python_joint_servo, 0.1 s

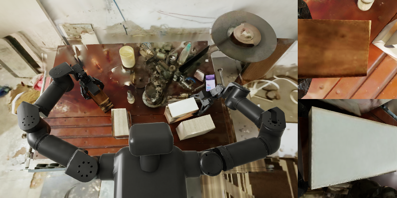R joints 81 -104 -55 -97 -35 -16 62, 345 -274 72, -17 61 -77, 96 27 0, 75. L joints -99 64 -104 -86 5 -28 -82, 448 332 136, -9 -8 -99, -64 77 0, 82. Camera -10 -4 1156, 38 0 -93, -4 -100 -1
right.servo_j([1.409, -1.808, -0.958, -1.690, -0.606, -0.281, 1.090])
right.gripper.move(0.075)
left.servo_j([-1.731, 1.120, -1.812, -1.507, 0.083, -0.496, -1.437])
left.gripper.move(0.082)

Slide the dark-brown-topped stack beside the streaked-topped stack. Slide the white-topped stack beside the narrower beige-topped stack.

right.servo_j([1.404, -1.794, -0.959, -1.683, -0.602, -0.277, 1.097])
right.gripper.move(0.051)
left.servo_j([-1.732, 1.123, -1.814, -1.515, 0.076, -0.503, -1.440])
left.gripper.move(0.054)
